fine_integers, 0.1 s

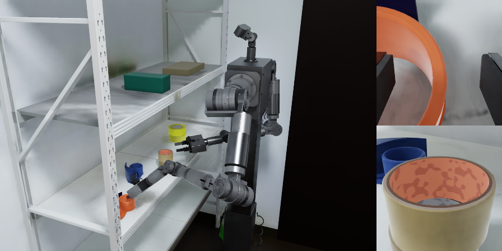R 385 40 121, 86 49 -13, 50 -87 0, 80. L 427 489 52, 71 -13 -69, -17 -98 0, 38. Camera -332 1656 900, 35 -87 -34, -93 -37 0
38495,4042,12052,-20672,-5552,-18070,8000,42661,48888,5189,28142,-2454,12068,3777

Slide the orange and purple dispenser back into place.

38522,4029,12066,-20670,-5542,-18072,8000,42767,48916,4895,28103,-2515,12102,3826
